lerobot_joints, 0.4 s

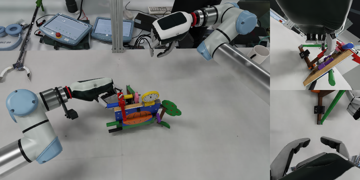R joints 69 -32 37 -102 220 -81, 721 -157 225, -22 38 -90, -15 90 42, 27, tips 25 109 203, 29 148 205, 11 102 144, -14 105 142, -31 108 141. L joints -36 -125 -93 5 92 62, 524 0 146, -44 -75 -50, 85 -52 4, 14, tips -28 103 208, -30 133 209, -15 98 148, 10 103 143, 26 109 141. Camera 189 -13 804, 52 -6 -85, -5 -100 4
{"right_j1.pos": 68.8, "right_j2.pos": -32.2, "right_j3.pos": 37.3, "right_j4.pos": -101.5, "right_j5.pos": 219.8, "right_j6.pos": -80.8, "right_grip.pos": 28, "right_thumb_x.pos": 25.3, "right_thumb_y.pos": 108.6, "right_thumb_z.pos": 203.3, "right_index_x.pos": 29.4, "right_index_y.pos": 147.7, "right_index_z.pos": 205.2, "right_middle_x.pos": 11.0, "right_middle_y.pos": 102.3, "right_middle_z.pos": 144.2, "right_ring_x.pos": -14.0, "right_ring_y.pos": 104.6, "right_ring_z.pos": 142.2, "right_little_x.pos": -31.4, "right_little_y.pos": 107.9, "right_little_z.pos": 141.2, "left_j1.pos": -36.2, "left_j2.pos": -124.6, "left_j3.pos": -92.9, "left_j4.pos": 5.4, "left_j5.pos": 92.2, "left_j6.pos": 61.8, "left_grip.pos": 15, "left_thumb_x.pos": -28.1, "left_thumb_y.pos": 103.3, "left_thumb_z.pos": 208.1, "left_index_x.pos": -30.5, "left_index_y.pos": 133.0, "left_index_z.pos": 208.7, "left_middle_x.pos": -14.5, "left_middle_y.pos": 97.9, "left_middle_z.pos": 148.0, "left_ring_x.pos": 9.8, "left_ring_y.pos": 103.3, "left_ring_z.pos": 143.4, "left_little_x.pos": 26.4, "left_little_y.pos": 108.6, "left_little_z.pos": 140.6}

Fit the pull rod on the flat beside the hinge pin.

{"right_j1.pos": 68.8, "right_j2.pos": -32.2, "right_j3.pos": 37.3, "right_j4.pos": -101.5, "right_j5.pos": 219.8, "right_j6.pos": -80.8, "right_grip.pos": 32, "right_thumb_x.pos": 25.1, "right_thumb_y.pos": 109.2, "right_thumb_z.pos": 203.0, "right_index_x.pos": 29.4, "right_index_y.pos": 147.2, "right_index_z.pos": 205.1, "right_middle_x.pos": 11.0, "right_middle_y.pos": 102.3, "right_middle_z.pos": 144.2, "right_ring_x.pos": -14.0, "right_ring_y.pos": 104.6, "right_ring_z.pos": 142.1, "right_little_x.pos": -31.4, "right_little_y.pos": 107.9, "right_little_z.pos": 141.2, "left_j1.pos": -41.1, "left_j2.pos": -128.7, "left_j3.pos": -85.5, "left_j4.pos": -3.7, "left_j5.pos": 105.8, "left_j6.pos": 63.8, "left_grip.pos": 0, "left_thumb_x.pos": -28.3, "left_thumb_y.pos": 102.7, "left_thumb_z.pos": 208.5, "left_index_x.pos": -30.5, "left_index_y.pos": 133.0, "left_index_z.pos": 208.8, "left_middle_x.pos": -14.5, "left_middle_y.pos": 97.9, "left_middle_z.pos": 147.9, "left_ring_x.pos": 9.7, "left_ring_y.pos": 103.3, "left_ring_z.pos": 143.1, "left_little_x.pos": 26.4, "left_little_y.pos": 108.6, "left_little_z.pos": 140.5}
